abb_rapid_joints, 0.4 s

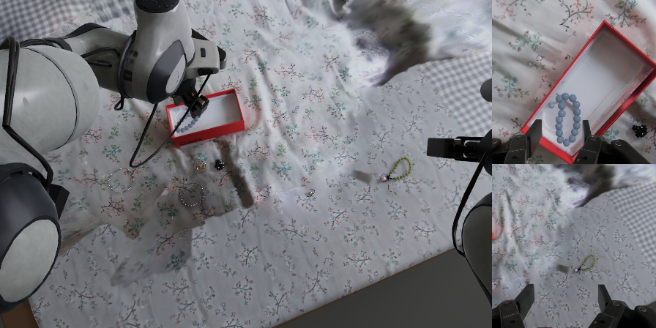R joints -7 -60 -7 -164 -1 129 -7, 354 -363 337, 44 1 -90, -6 -100 -4, 75. L joints -14 24 -6 -113 4 136 19, 588 106 82, 1 0 -100, -65 -76 0, 49. Camera 114 -20 912, 36 -1 -93, -3 -100 0
T_ROB_R: MoveAbsJ [-6.6,-60.0,-6.5,-164.0,-0.5,128.8,-6.9], vmax, fine, tool0;
T_ROB_R: g_MoveTo 75.3;
T_ROB_L: MoveAbsJ [-13.9,24.3,-5.7,-112.5,3.8,136.4,18.6], vmax, fine, tool0;
T_ROB_L: g_MoveTo 49.3;

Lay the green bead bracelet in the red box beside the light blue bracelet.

T_ROB_R: MoveAbsJ [-13.8,-28.7,1.2,-158.3,-1.1,140.6,11.6], vmax, fine, tool0;
T_ROB_R: g_MoveTo 59.5;
T_ROB_L: MoveAbsJ [-8.8,3.2,-5.1,-130.0,1.3,132.4,26.2], vmax, fine, tool0;
T_ROB_L: g_MoveTo 87.8;
